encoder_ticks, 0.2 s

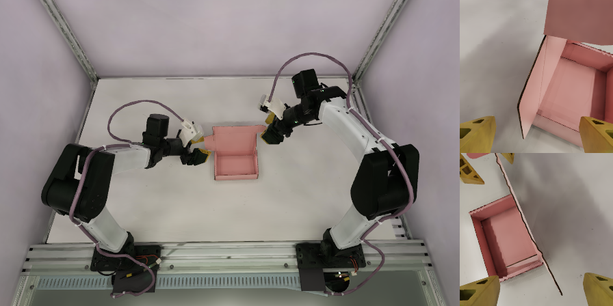R joints 13 98 81 -51 -34 -47, 358 -123 170, 16 62 -76, 93 -36 -10, 61. L joints -16 99 45 13 46 25, 344 76 87, 28 -84 -47, -92 -38 12, 61. Camera -112 -3 852, 49 -1 -87, -1 -100 0
2199,3166,2975,1462,1656,1509,61,1861,3177,2554,2193,2576,2332,61

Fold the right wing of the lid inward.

2213,3146,2928,1524,1676,1525,62,1838,3194,2544,2249,2542,2311,61
